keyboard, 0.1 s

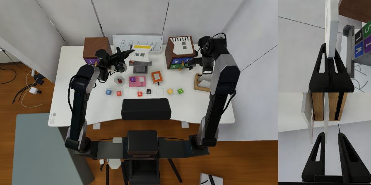R 401 806 402, 38 93 -3, 19 -4 98, 24. L -43 772 511, 91 -5 42, 15 97 -21, 6. Camera 983, 0 95 32, 100 0 0

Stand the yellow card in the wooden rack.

R> a9 r4 w2 i1 q1 j2 x1 L> d4 r3 s3 k2 e2 l1 x6
